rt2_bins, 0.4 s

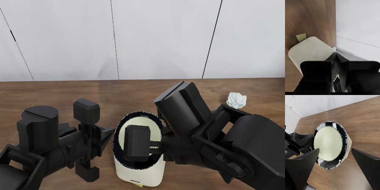R 240 -89 199, 59 30 -75, 3 -93 -35, 86. L 309 8 176, 58 -72 -38, 41 -14 90, 0. Camera -14 -19 599, 71 -12 -69, -16 -99 0

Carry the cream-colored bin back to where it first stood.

0 127 135 124 128 130 128 0 121 121 128 125 132 126 255
